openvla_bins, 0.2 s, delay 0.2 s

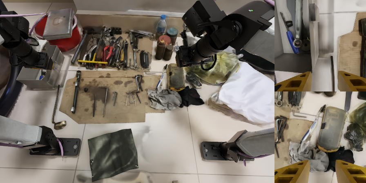R 184 -116 491, -6 5 100, 99 -16 6, 31. L -424 -110 584, -14 27 95, 99 7 13, 33. Camera 617, -1 -46 -89

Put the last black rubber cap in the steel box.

128 128 128 128 128 128 84 148 138 133 126 134 126 86
